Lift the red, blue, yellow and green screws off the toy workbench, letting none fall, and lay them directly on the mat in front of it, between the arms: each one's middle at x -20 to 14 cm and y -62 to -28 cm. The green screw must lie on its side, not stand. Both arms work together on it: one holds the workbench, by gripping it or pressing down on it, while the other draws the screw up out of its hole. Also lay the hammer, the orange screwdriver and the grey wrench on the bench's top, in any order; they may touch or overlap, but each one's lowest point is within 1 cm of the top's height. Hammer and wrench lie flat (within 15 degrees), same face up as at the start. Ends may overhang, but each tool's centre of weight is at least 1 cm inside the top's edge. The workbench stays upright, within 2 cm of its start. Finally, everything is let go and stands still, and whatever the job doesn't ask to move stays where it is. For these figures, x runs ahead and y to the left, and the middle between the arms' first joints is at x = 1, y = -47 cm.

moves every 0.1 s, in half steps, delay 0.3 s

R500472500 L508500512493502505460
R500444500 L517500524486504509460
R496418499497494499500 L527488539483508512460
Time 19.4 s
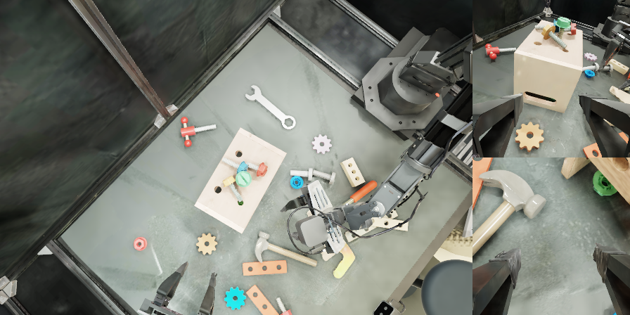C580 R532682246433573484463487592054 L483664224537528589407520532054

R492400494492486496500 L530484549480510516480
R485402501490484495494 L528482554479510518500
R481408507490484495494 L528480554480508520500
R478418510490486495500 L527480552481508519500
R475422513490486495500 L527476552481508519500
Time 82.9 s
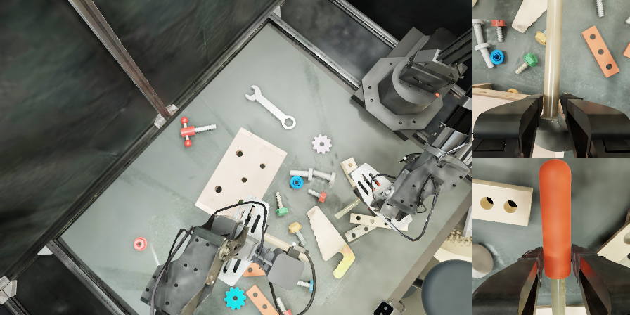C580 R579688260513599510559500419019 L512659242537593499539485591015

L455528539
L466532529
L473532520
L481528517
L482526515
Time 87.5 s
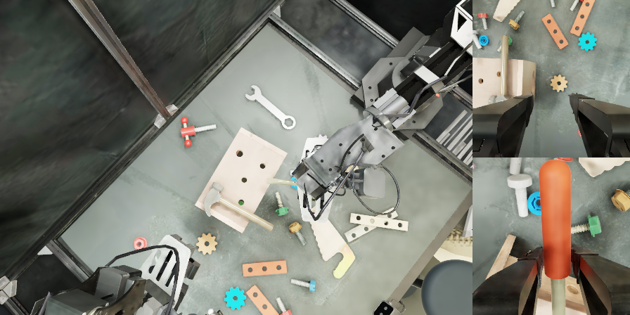C580 R535662266517599498487500401019 L484629224537593496544486589034

R418508508498530501490 L500496506
R432508507499526498490 L500496506
R437510508497524499490 L500496506
R443508506498522501490
R444510505498522501490
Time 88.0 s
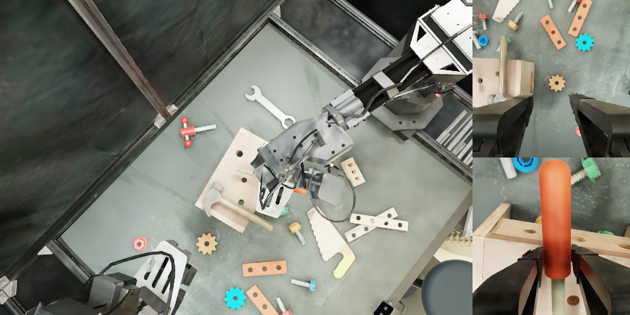C580 R519663268516599495465501406019 L484629224537593497543486589034

R460504506498516501490
R468506505498510501490
R471508502
R473508501
R475506502
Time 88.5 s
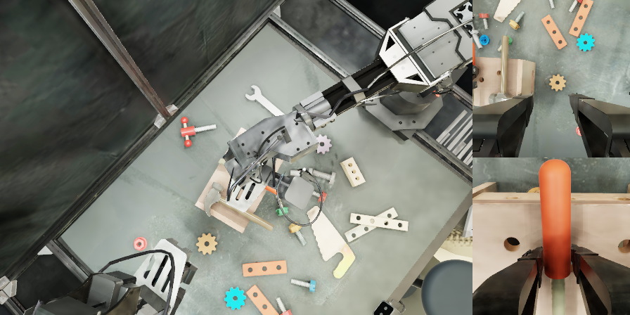C580 R510665269515599493454501411019 L484628225537593497543486589034

R478504504498504501490
R479506505
R478504504
R480504503498504501490
R484502503
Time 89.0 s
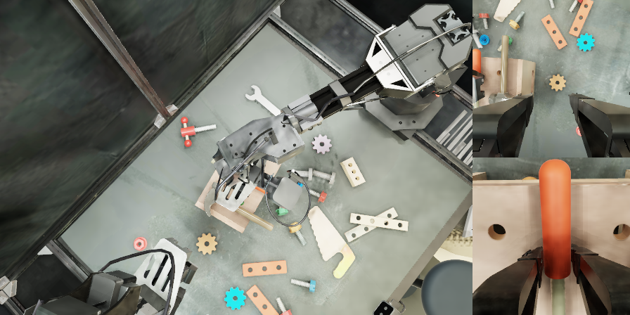C580 R506668269515599493452501412019 L484628225537593497543486589034

R489500506
R491502505
R491502505
R491502505
R491500505
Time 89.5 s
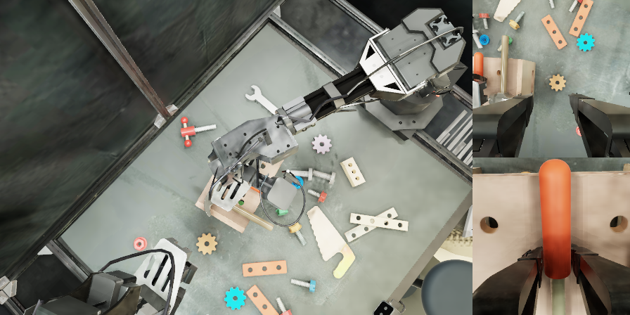C580 R504668269515599492452501412019 L484628225537593497543486589034

R493502505498502501521
R493500505498502501521
R494500502500502500517
hold
R502500495
R503500497
R503500497
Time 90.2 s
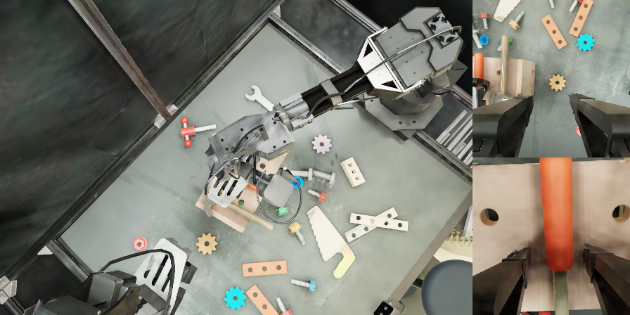C580 R503668270515598491450500413038 L484628225537593496543486589034

hold
R503500497
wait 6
R501474497
R501448497
R501418504497502499500
R501402508497504499500
R509412531495506498500
R514428552495508498500
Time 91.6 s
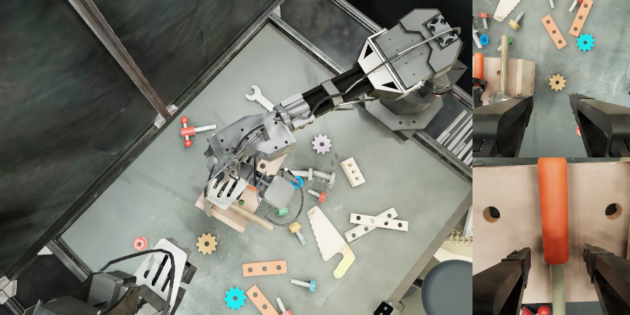C580 R503662269516598492450501413038 L484628225537593496543486589034

R513456566496510499500
R517480571495508498500
R520504569495506498500
R522512569495506498500
R523518570495508498500
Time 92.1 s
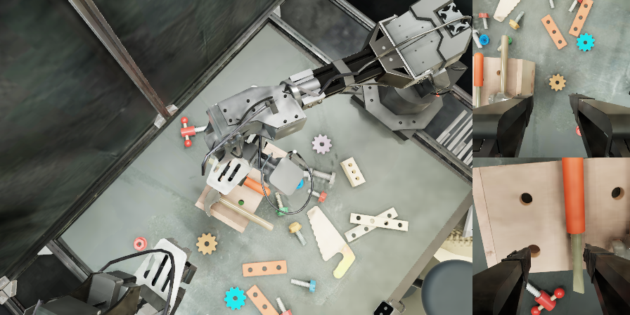C580 R505651276518598489447501415038 L484628225537593496543486589034

R524522574495508498500
R527526577495508498500
R527530577495508498500
R521520558497508499500
R521522558497508499500
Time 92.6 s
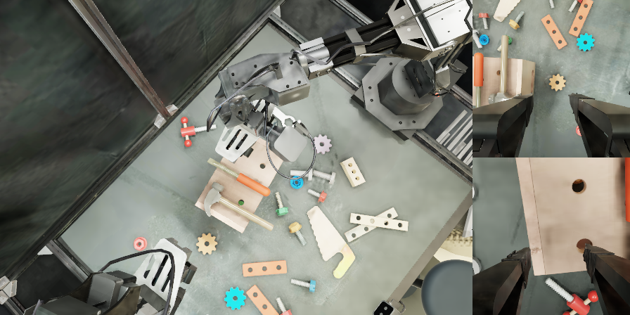C580 R510657290520597486444500417038 L484628225537593496543486589034

R525528563497506497500
R523528566497506497500
R524534568496508495500
R526540567497508497500
R527544569494508496500
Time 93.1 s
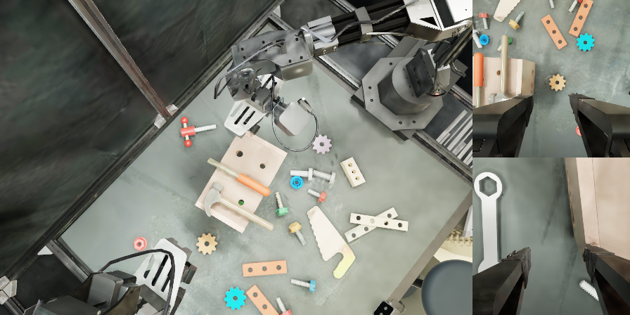C580 R514665304522596484440500420038 L484628225537593496543486589034

R520528550497508497500
R518534545497508497500
R522546543497506497500
R522552550497508497500
R519542542497508497500
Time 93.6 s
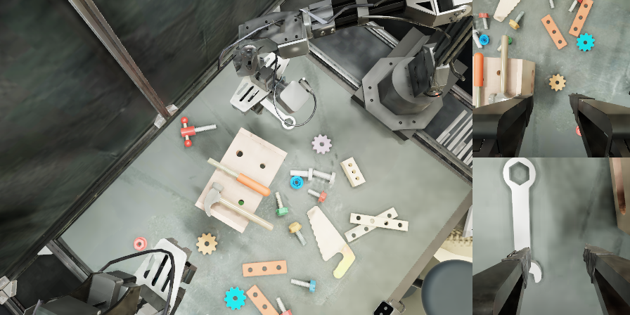C580 R518674315523595481436500423038 L484628225537593496543486589034

R517542530498506494500
R515544518498502494500
R514546514498502494500
R514540514
R513532512
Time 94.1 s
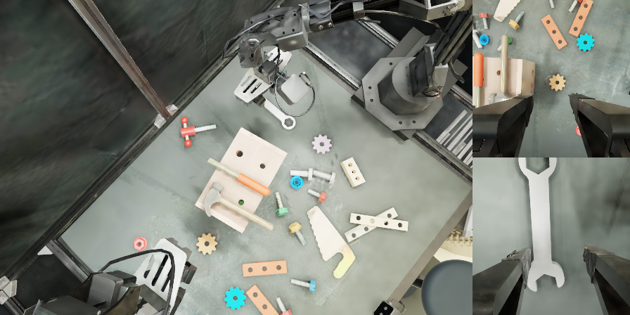C580 R520683321523595479434499425038 L484628225537593496543486589034

R513526512
R513524512499504496500
R513524512499504496500
R513524512498502494500
R512522511
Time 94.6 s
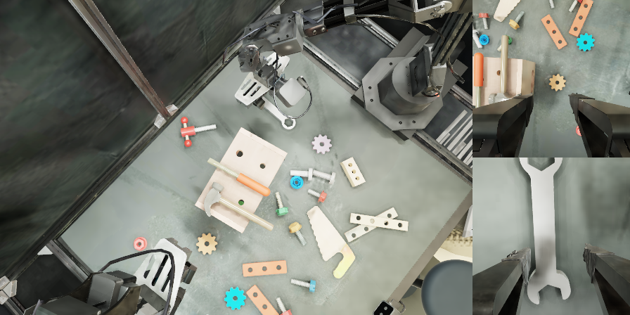C580 R520689323523595479434499425038 L484628225537593496543486589034

R512516511
R512510509
R513508506
R513506508
R510504505
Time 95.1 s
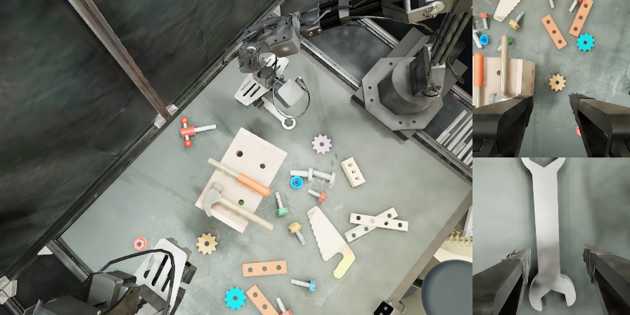C580 R520692323524595478433500425038 L484628225537593496543486589034

R505502502
hold
hold
hold
R507518495
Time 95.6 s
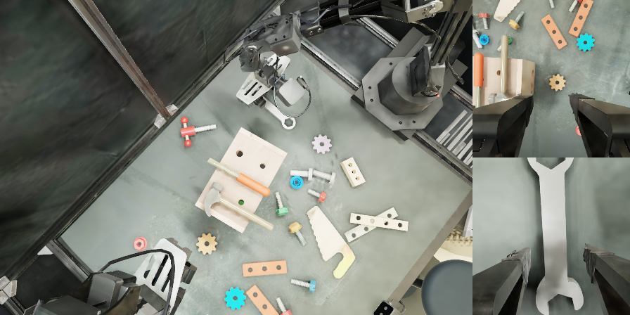C580 R522693324525594478433500426038 L484628225537593496543486589034

R512538492500496500500
R513544489
R511542488
R506526487
R501510491
R502504493
R499502492
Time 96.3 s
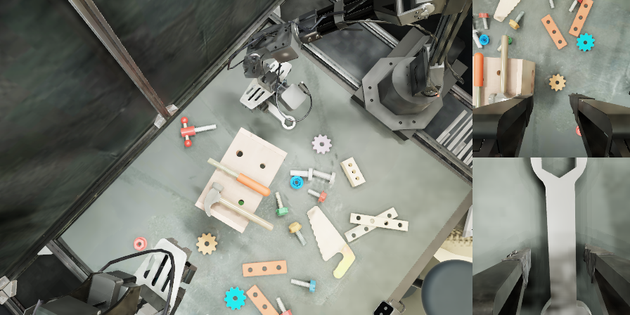C580 R524700323526594478433501425038 L484628225537593496543486589034

R499502492
R499502492
R502504493500498500461
R500502494500498500461
R501502497500498500476
R503502501500500500481
R503502501500500500481
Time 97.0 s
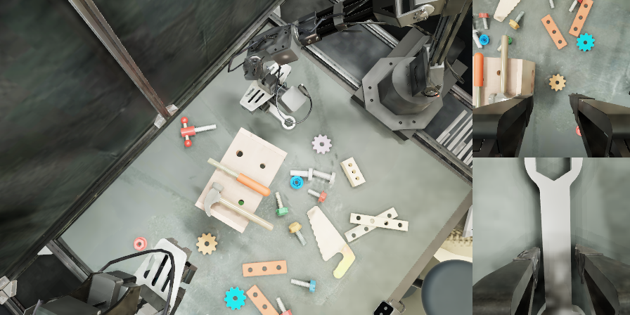C580 R523700322525594478434500425020 L484628225537593496543486589034

R502502499500500500481
R502486499
R502472499
R502440499
R496412501
R491428503
R486456503
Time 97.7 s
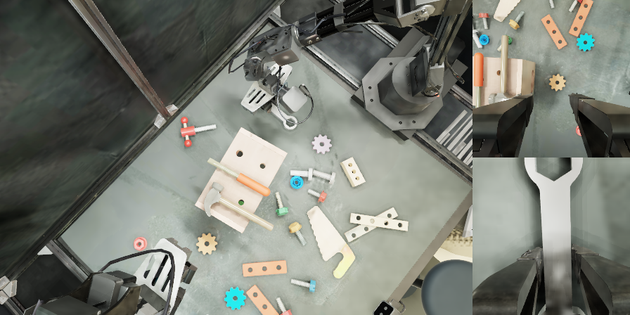C580 R525698322527594478434501425020 L484628225537593496543486589034

R484476503502500506490
R484478502500502506490
R484480502500502506490
R484482502500502506490
R488486502
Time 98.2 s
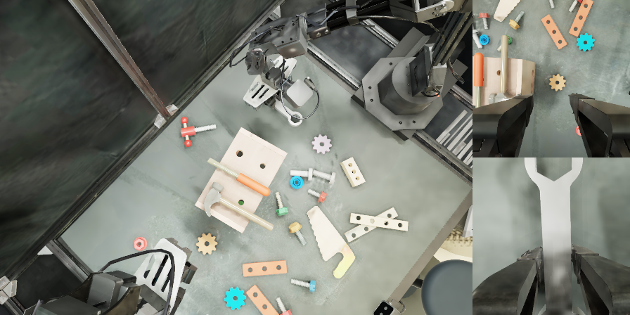C580 R526691322528593478435502424020 L484628225537593496543486589034

R494490502
R496494501
R496496501
hold
hold
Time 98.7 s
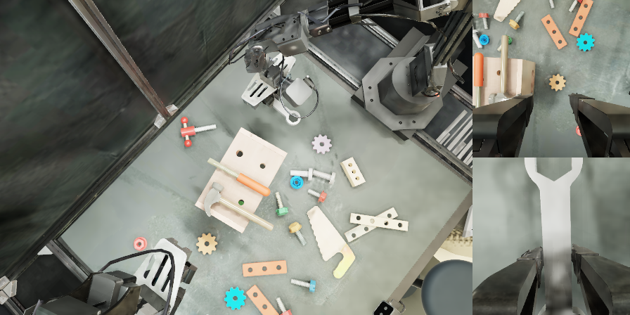C580 R524689322526594478435500424020 L484628225537593496543486589034

hold
R501470502
R500440500
R496408489500496500490
R493390479500494500490
R482400445500492500490
R474416416500490500490
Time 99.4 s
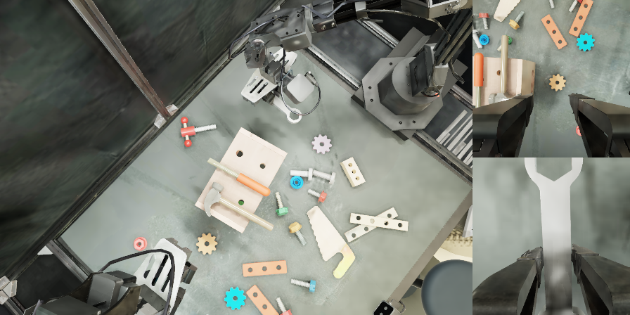C580 R524682322526594478434500425020 L484628225537593496543486589034

R473446406500490500490
R474472409499490498490
R475488418499492498490
R475500418499492498490
R476508420499494498490
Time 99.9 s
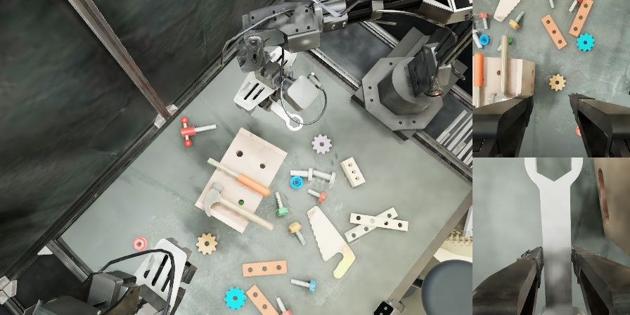C580 R519662309525594479437499422020 L484628225537593496543486589034

R478512427501494497490
R483510447
R488520460
R490526465
R491530469
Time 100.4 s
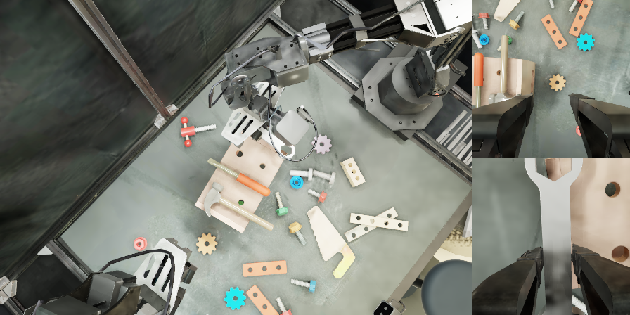C580 R513661292526594480440500420020 L484628225537593497543486589034

R492526471
R493524475497496499490
R495520479
R496520478
R495520479
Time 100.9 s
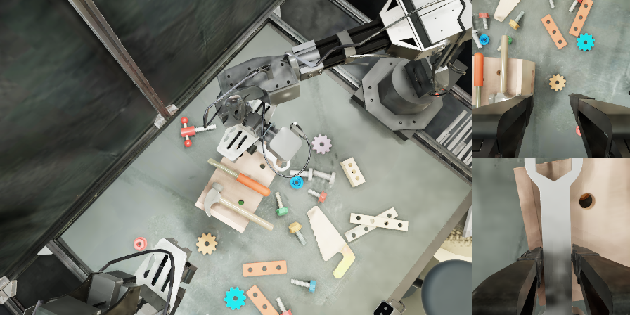C580 R512664287527594480441500420020 L484628225537593497543486589034

R496520478
R498516482
R500512487
R501510491
R501508491
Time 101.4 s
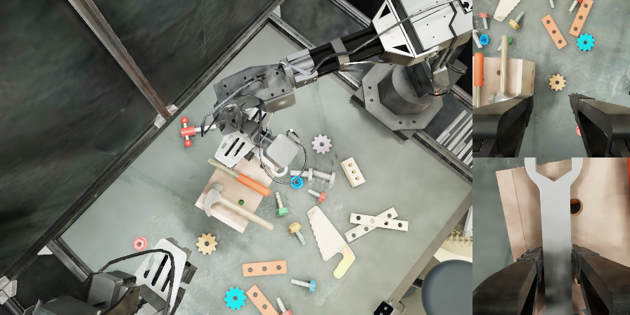C580 R511667285527594480441499419020 L484628225537593497543486589034

R501508491
R501508491
R502508493
R501504496502498499520
R499502498502500499520
R499502498500500500516
hold
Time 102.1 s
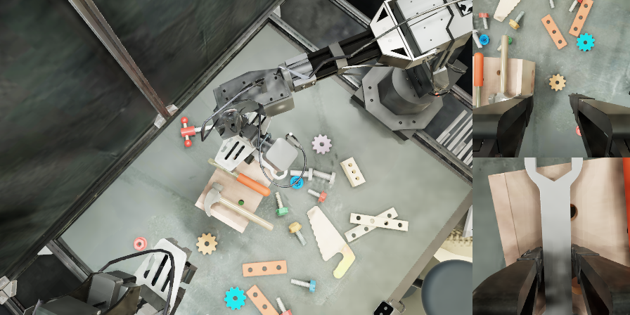C580 R511668283527594480442499419021 L484628225537593497543486589034

hold
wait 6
R503474503
R503448503
R509420514
R516398526
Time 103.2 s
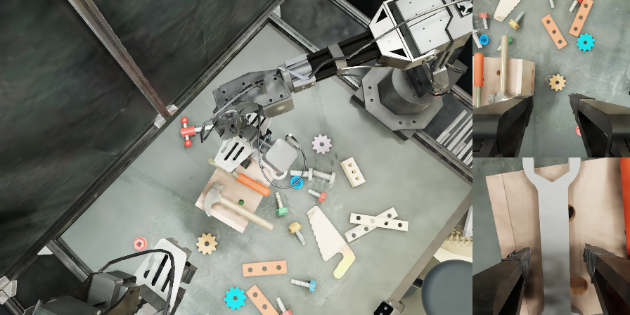C580 R511668283527594480442500419038 L484628225537593497543486589034

R526404544
R533420556
R537438561
R540452558
R534464547
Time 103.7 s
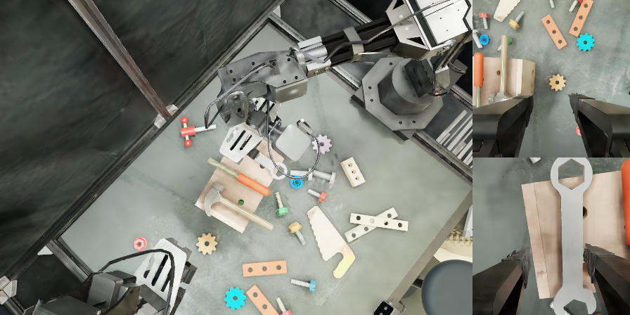C580 R515653288528594480442500418038 L484628225537593497543486589034

R535454551
R542438559
R532452548
R518476527
R508494512
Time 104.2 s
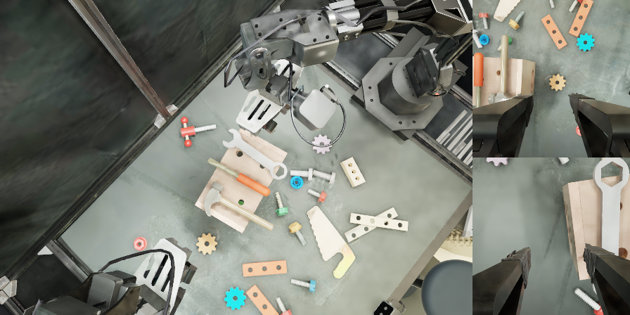C580 R523643299528594480442499418038 L484628225537593497543486589034

R505496507
R505494507
R505494507
R504496505
R501498504
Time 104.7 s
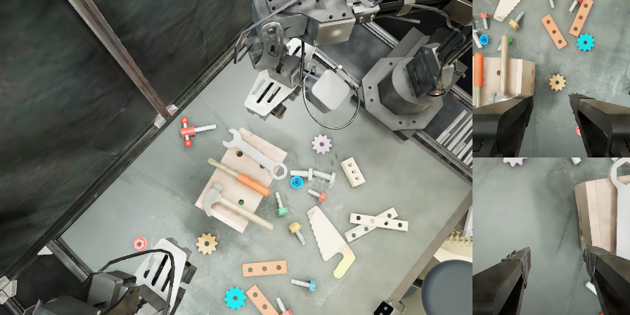C580 R524640301527594479442499419038 L484628225537593497543486589034

hold
hold
hold
hold
hold
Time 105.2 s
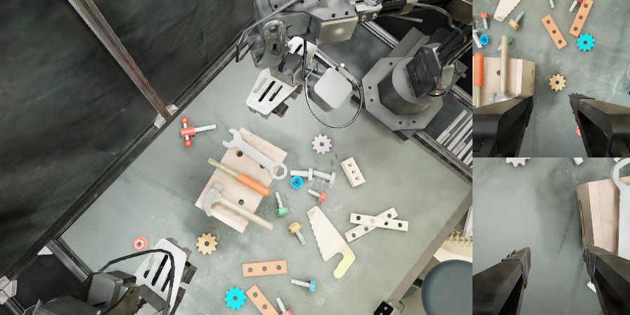C580 R525640302527594480442500419038 L484628225537593497543486589034

hold
hold
hold
hold
hold
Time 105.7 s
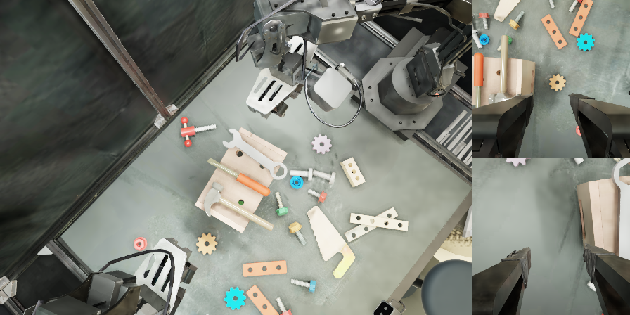C580 R525640302527594480442500419038 L484628225537593497543486589034

hold
hold
hold
hold
hold
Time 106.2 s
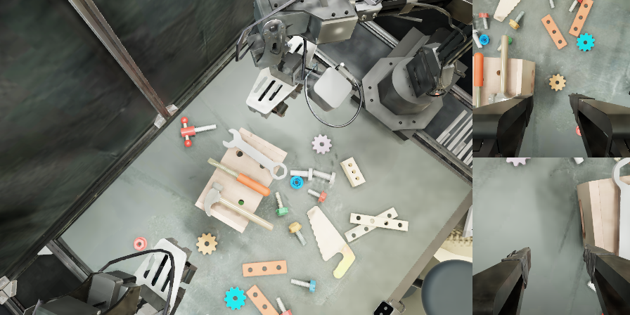C580 R525640302527594480442500419038 L484628225537593497543486589034

done
